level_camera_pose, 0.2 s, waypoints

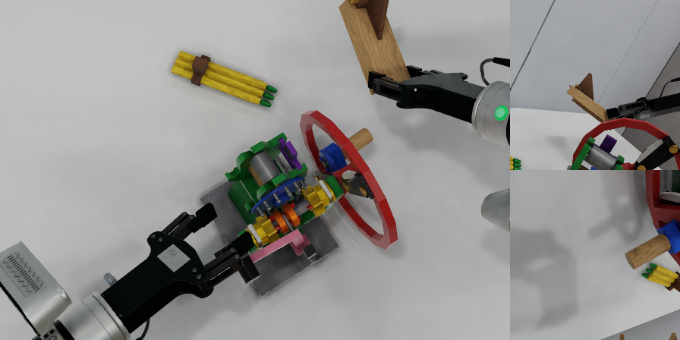R 158 791 324, -53 68 51, -85 -43 -31, 47. L -35 766 149, 75 18 64, 62 -52 -58, 55. Camera 935, 0 96 27, 100 0 0
R540698331447568551415457469047 L491691287575518564562448442055

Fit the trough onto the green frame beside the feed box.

R534686323436558550425437479003 L494689290570513570555428458055
